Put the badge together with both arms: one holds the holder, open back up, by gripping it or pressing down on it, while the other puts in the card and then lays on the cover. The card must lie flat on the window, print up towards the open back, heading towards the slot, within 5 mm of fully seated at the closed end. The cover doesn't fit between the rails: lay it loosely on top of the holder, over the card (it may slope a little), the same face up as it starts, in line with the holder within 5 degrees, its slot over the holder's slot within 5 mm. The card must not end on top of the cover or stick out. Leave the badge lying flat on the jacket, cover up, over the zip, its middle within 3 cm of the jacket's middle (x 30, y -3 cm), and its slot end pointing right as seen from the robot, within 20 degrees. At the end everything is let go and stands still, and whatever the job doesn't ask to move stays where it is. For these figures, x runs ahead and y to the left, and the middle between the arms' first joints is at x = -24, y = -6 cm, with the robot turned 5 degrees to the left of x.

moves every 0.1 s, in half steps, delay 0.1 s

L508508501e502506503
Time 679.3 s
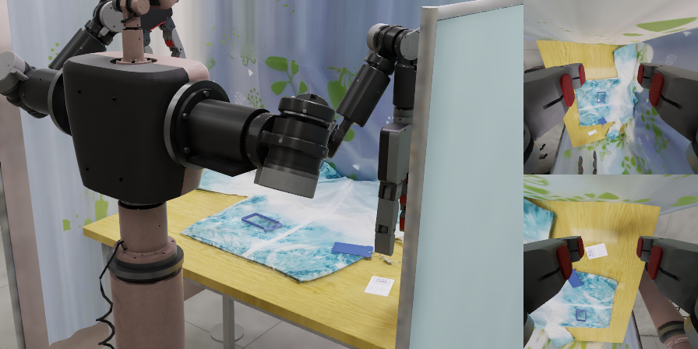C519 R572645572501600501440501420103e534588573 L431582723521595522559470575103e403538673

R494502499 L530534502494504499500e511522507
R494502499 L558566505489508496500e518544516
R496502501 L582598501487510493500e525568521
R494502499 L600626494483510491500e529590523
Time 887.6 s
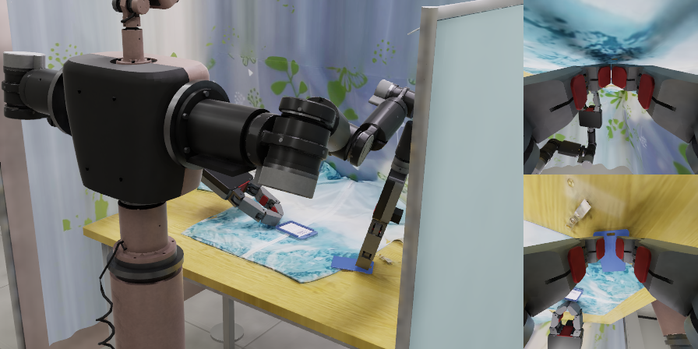C519 R564681618474596510466501406026e546590567 L513680681577549459547500588003e399601682

R505502493
R505500493500496500500
R504500492
R505500493
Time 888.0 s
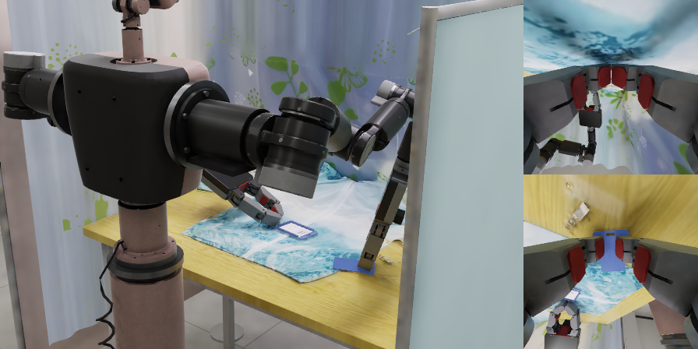C519 R564682616474596509469501405026e547590567 L513680681577549459547500588003e399601682

R503502495500498500500
R502502496
R502500496
R502500496500498500500
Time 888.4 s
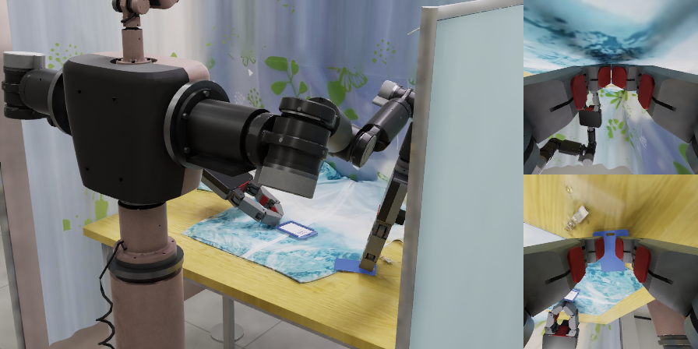C519 R565682615474596509470501405026e547590566 L513680681577549459547500588003e399601682

R502500496
R503502495
R503502495500498500500
R503500495
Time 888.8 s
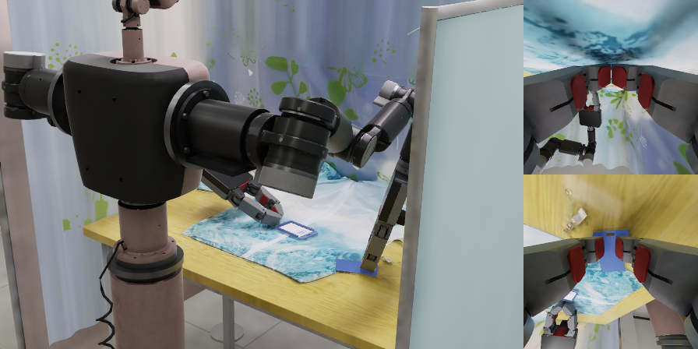C519 R566682615474596509471501404026e548591566 L513680681577549459547500588003e399601682

R502500496500496500500
R502500496
R503502495e502512496
R502502496e502512496
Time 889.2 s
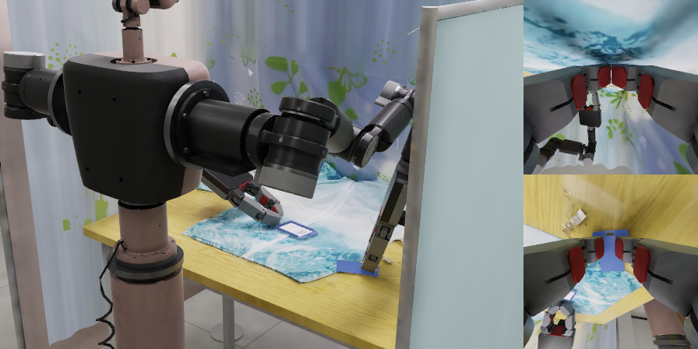C519 R566682614473596509473501404026e548591566 L513680681577549459547500588003e399601682

hold
hold
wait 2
R507500489500488497500
R513500477499474496500
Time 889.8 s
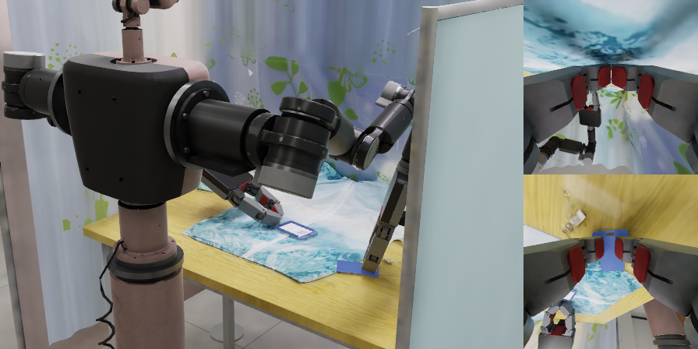C519 R566682613473596508474501403026e549591565 L513680681577549459547500588003e399601682

R511502481499480498500
R511500481499482498500
R513500477499474496500
R509502483500480497500
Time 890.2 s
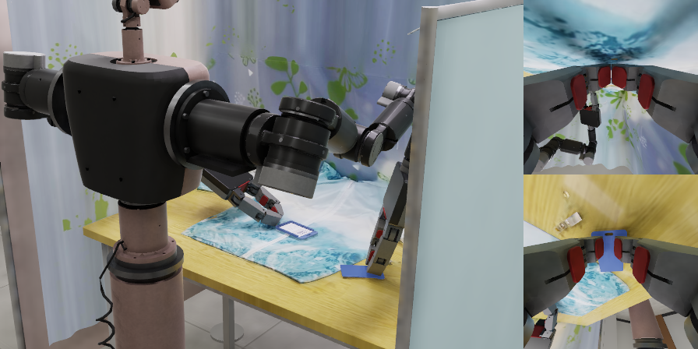C519 R568682609475597503491501400026e551590565 L513680681577549459547500588003e399601682

R508502484500482497500
R508500481500478497500
R506500485500480497500
R504500486500480497500
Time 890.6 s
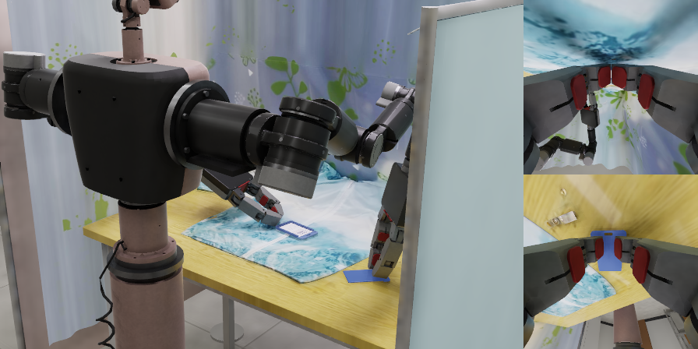C519 R570682605477597500507501400026e551591565 L513680681577549459547500588003e399601682

R503502485500478497500
R502502486500480497500
R501500489500480497500
R501500489500480497500
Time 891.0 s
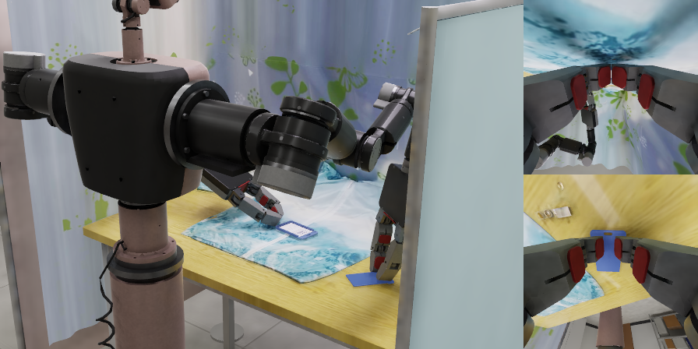C519 R571682602479598497522501402026e550593564 L513680681577549459547500588003e399601682

R501502489500480497500
R499502493499488498500
R498500494500488500500
R499500493502484499500
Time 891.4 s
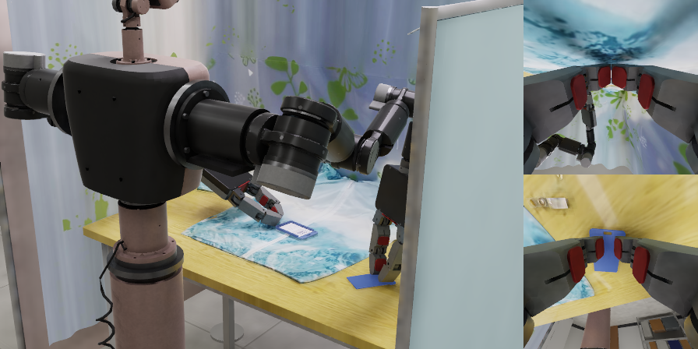C519 R572682600482598494535501406026e549595565 L513680681577549459547500588003e399601682

R499502493500486497500
R498502494500486497500
R499500496500492500500
R499502496500492500500
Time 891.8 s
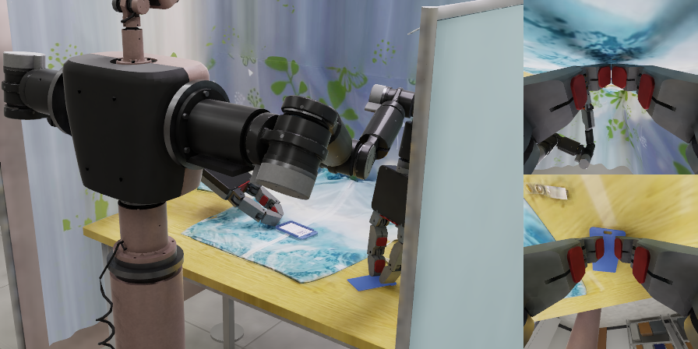C519 R571682598484598493544500410026e548597565 L513680681577549459547500588003e399601682

R501500494502488499500
R498500494502490499500
R499502496502490499500
R499502496500490500500
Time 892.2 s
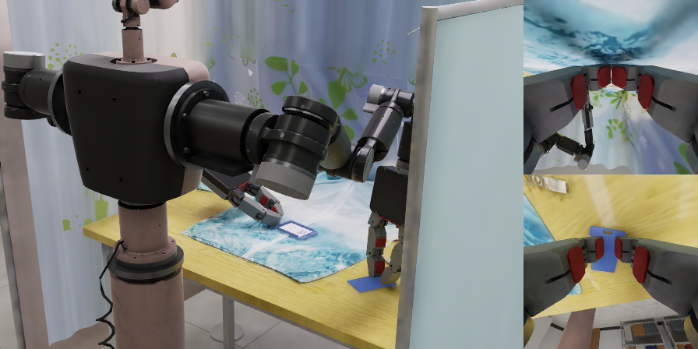C519 R571682597485599492550501413026e547598564 L513680681577549459547500588003e399601682

R499500496499490498500
hold
R498502497500494500500e510512490
R499502496502492499500e513516487
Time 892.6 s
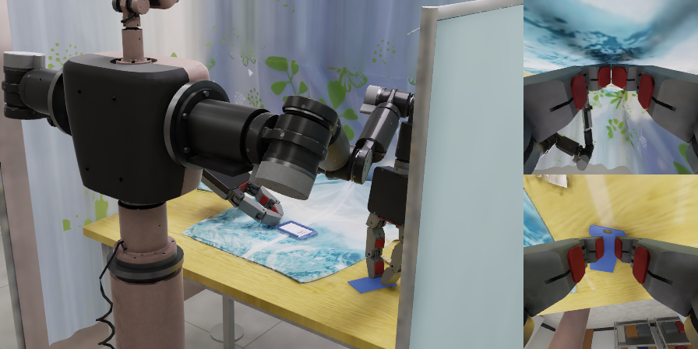C519 R571682597487599491557500418025e547600564 L513680681577549459547500588003e399601682

R502502493502490499500
R502500496502490499500
R501500494500490500500
R499502496500490500500
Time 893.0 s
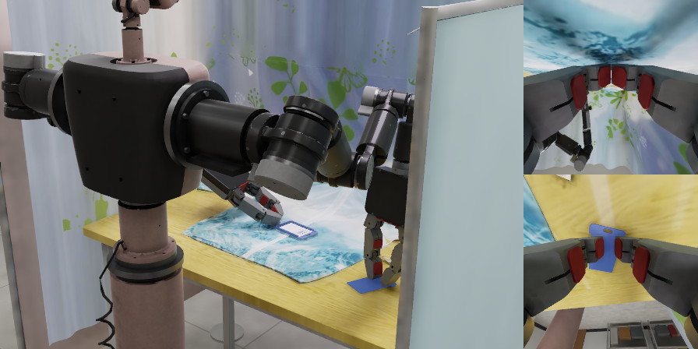C519 R571682596488599491561501421026e547602562 L513680681577549459547500588003e399601682

R499500496502492499500
Re508508491
Re512502493
hold
